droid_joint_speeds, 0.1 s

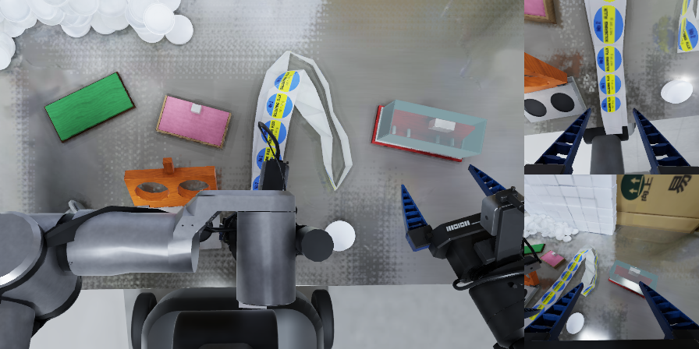R joints 19 -22 -32 -143 124 -71 71, 337 -311 205, 78 22 -59, 27 -96 0, 101. L joints -70 16 -70 -95 62 91 9, 256 -57 67, -1 -1 -100, -15 -99 1, 75. Camera 315 -28 839, 6 -4 -100, -1 -100 4

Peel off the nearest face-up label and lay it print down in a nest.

[0.00, 0.00, 0.00, 0.00, 0.00, 0.00, 0.00, 0.00, 0.00, 0.00, 0.00, 0.00, 0.01, 0.00, -0.01, 0.26]
